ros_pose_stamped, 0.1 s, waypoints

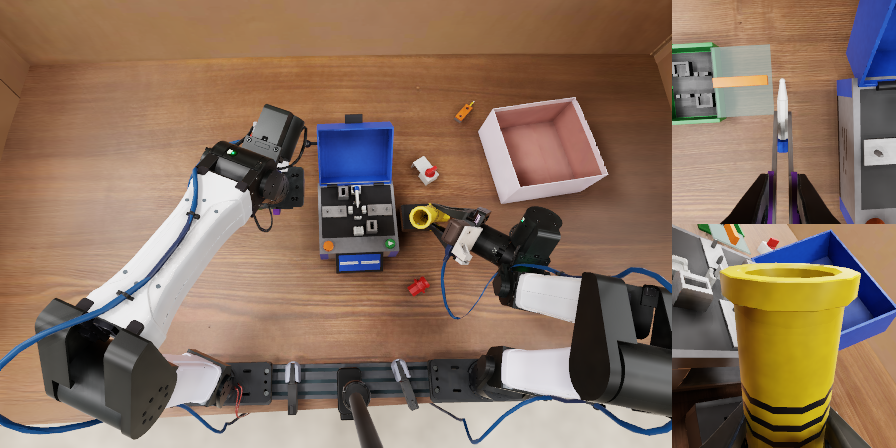R 302 -165 94, 59 77 -24, 72 -37 59, 34. L 335 125 145, 31 -3 -95, -3 -100 2, 15. Camera 63 31 787, 31 -1 -95, -1 -100 0
right_pose: {position: {x: 0.3019, y: -0.1649, z: 0.0939}, orientation: {x: -0.557, y: -0.557, z: -0.611, w: 0.080}}
right_gripper: {position: 0.0341}
left_pose: {position: {x: 0.3345, y: 0.1254, z: 0.1446}, orientation: {x: 0.987, y: -0.014, z: 0.159, w: 0.011}}
left_gripper: {position: 0.0148}

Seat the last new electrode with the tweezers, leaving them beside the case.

right_pose: {position: {x: 0.3019, y: -0.1655, z: 0.0939}, orientation: {x: -0.558, y: -0.554, z: -0.613, w: 0.083}}
right_gripper: {position: 0.0217}
left_pose: {position: {x: 0.2990, y: 0.0440, z: 0.1546}, orientation: {x: 0.985, y: 0.009, z: 0.172, w: 0.001}}
left_gripper: {position: 0.0123}
